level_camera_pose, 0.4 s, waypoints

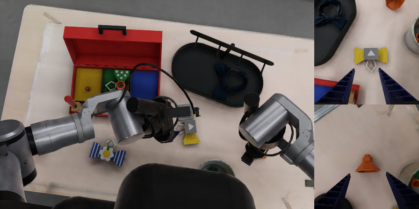R 301 1147 85, 24 95 -18, -61 0 -79, 81. L 58 1150 160, 53 84 6, 11 0 -99, 55. Camera 1222, 0 98 18, 100 0 0
R575787271524595482439500421081 L514787290553584506511500401055

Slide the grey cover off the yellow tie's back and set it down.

R575787271524595482439500421082 L518788287557582507512500401056
